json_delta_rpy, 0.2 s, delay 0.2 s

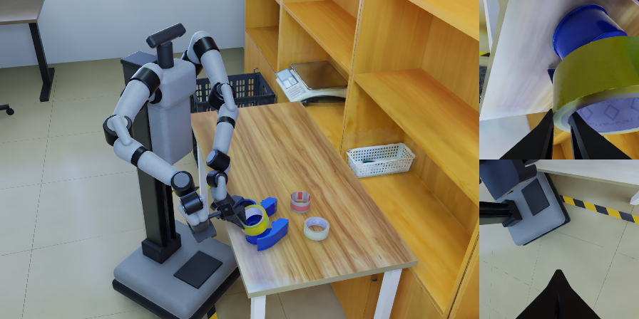R 430 -361 145, -21 41 -89, 82 -42 -39, 0. L 485 -213 100, 55 21 -81, 15 92 35, 14. Camera 1195 -1266 1239, -47 68 -56, 82 57 0

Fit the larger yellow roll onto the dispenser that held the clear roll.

{"left": {"position": {"x": 0.7, "y": 2.6, "z": -7.0}, "rotation": {"roll": -0.2, "pitch": 0.1, "yaw": 0.1}, "grip": 0.00}}
